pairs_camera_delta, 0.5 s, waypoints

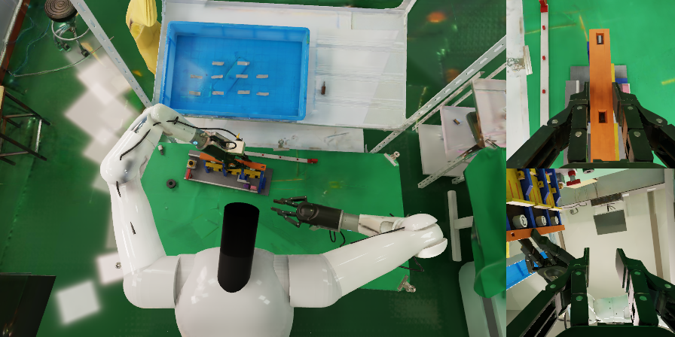R 83 137 1119, -93 -17 34, -32 83 -45, 27. L -23 -18 1204, 63 34 70, -19 94 -28, 22. Camera 1347, 1 -30 -95

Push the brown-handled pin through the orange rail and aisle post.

R: position x=+0 y=+0 z=+0 grip=+1 | L: position x=-2 y=-1 z=+1 rotation rx=+0.1 ry=-0.1 rz=+0.1 grip=+15
